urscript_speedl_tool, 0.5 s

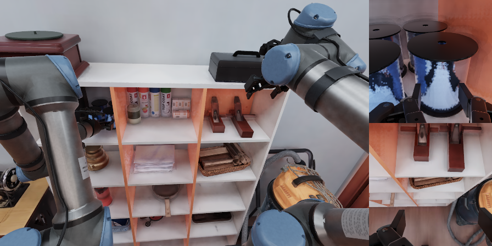R 290 272 654, -4 87 50, 99 -2 12, 88. L -374 546 873, 20 31 93, 98 0 -21, 49. Camera 593, 3 52 85, 100 -6 0

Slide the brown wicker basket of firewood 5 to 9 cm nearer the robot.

speedl(in_tool([0.000, 0.000, 0.000, 0.00, 0.00, 0.00]), a=5) # right
rq_move(0) # right
speedl(in_tool([0.028, -0.009, -0.112, 0.01, 0.00, 0.01]), a=5) # left
rq_move(1) # left
